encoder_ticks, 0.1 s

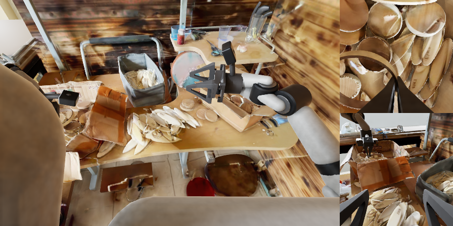R joints 1 39 -2 -139 35 30 -51, 474 -7 198, 22 97 -10, 98 -22 0, 69. L joints -56 87 -62 -101 7 8 -69, 406 414 74, -6 -11 -99, -99 -13 7, 3. Torso joints 480. Base. Camera 65 61 483, 70 -1 -71, 0 -100 1
2065,2488,2020,467,2450,2384,1465,69,1415,3042,1347,899,2131,2136,1260,3,480,0,0,2048

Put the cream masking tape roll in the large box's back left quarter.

2065,2488,2020,467,2450,2384,1465,69,1419,3026,1368,940,2154,2175,1259,0,480,0,0,2048
